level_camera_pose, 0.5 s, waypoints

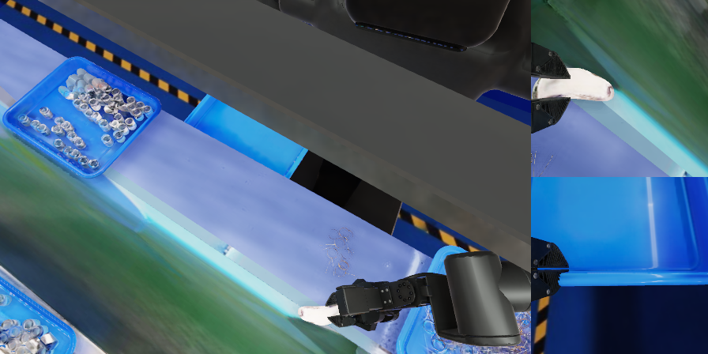R -152 944 765, 14 93 -33, -81 30 51, 3. L 152 828 52, -48 87 -7, -11 2 99, 23. Camera 867, 0 91 42, 100 0 0
R462736441514593467419530551003 L538707263452587493489502599023

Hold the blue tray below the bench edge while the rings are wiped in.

R452737424514593466419530550000 L539707265452588500502501600009
